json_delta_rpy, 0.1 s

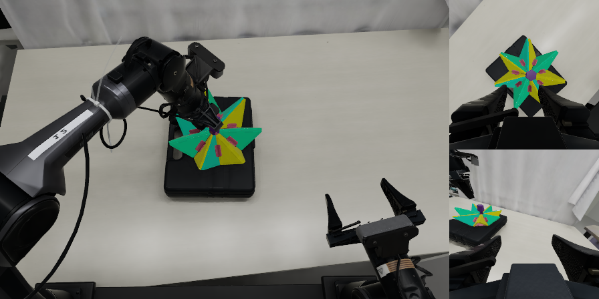R 180 -276 195, 97 13 -21, 19 -95 24, 100. L 367 23 193, 25 -23 -94, -71 -70 -2, 61. Camera -4 2 762, 44 -5 -90, -3 -100 4

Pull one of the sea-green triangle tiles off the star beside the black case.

{"left": {"position": {"x": -0.5, "y": -0.8, "z": -1.3}, "rotation": {"roll": -0.1, "pitch": 0.0, "yaw": -0.2}, "grip": 0.60}}
